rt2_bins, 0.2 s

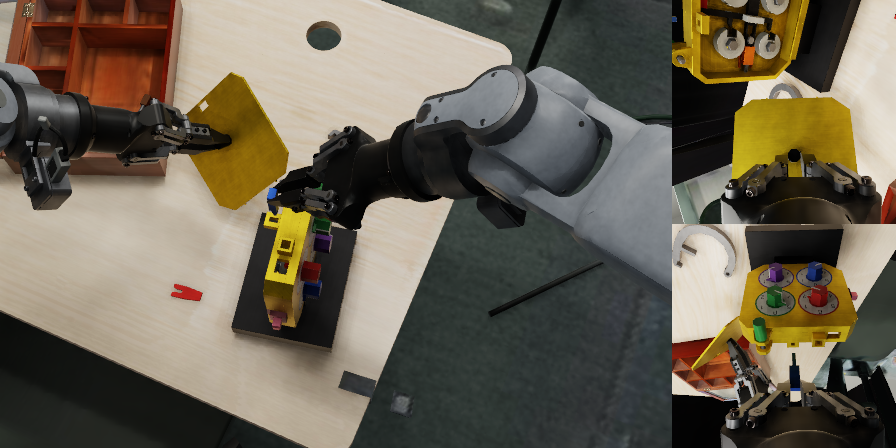R 411 228 238, -15 70 -70, -98 -19 1, 12. L 500 353 104, 51 -58 -63, -35 53 -77, 14. Camera 108 33 1015, 35 15 -92, 40 -92 0

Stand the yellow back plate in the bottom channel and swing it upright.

0 128 128 128 128 128 128 255 121 125 131 133 105 110 255
